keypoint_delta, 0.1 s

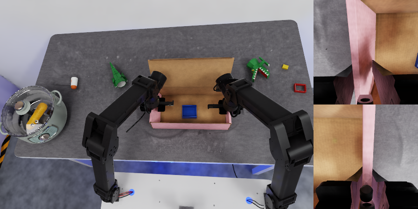R 186 919 352, 2 100 7, 100 -2 -6, 8. L -126 900 372, -1 100 5, 100 1 -6, 27. Camera 944, -12 91 40, 99 13 0

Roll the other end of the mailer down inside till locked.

R500501499506499496490500497 L497506500497499500506499500
